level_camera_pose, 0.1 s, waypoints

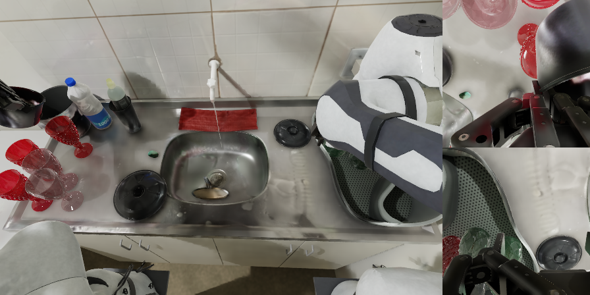R 263 533 340, 3 100 8, -96 0 29, 88. L -607 485 483, 9 98 16, -67 -6 74, 8. Camera 914, -5 83 55, 100 7 0
R566633335503600508404500529088 L348621371509598516433494574008

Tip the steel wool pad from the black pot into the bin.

R566633335504600509404501528088 L336621375499600508449493585000
